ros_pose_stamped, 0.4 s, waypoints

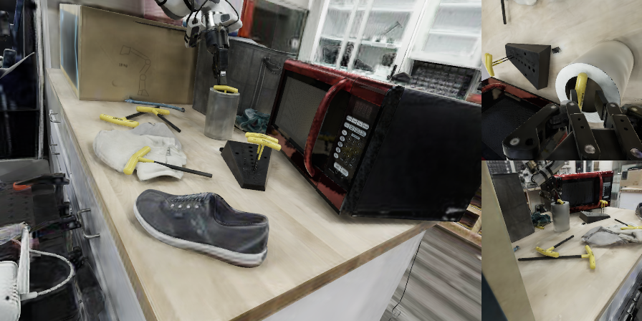R 676 138 176, -4 -53 -85, 35 79 -50, 28. Camera 147 -654 305, 60 71 -38, 80 -58 18
pose: {position: {x: 0.6760, y: 0.1378, z: 0.1757}, orientation: {x: 0.178, y: 0.945, z: -0.272, w: 0.030}}
gripper: {position: 0.0281}

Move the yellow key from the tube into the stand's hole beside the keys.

pose: {position: {x: 0.6797, y: 0.1273, z: 0.1756}, orientation: {x: 0.204, y: 0.932, z: -0.297, w: 0.029}}
gripper: {position: 0.0279}
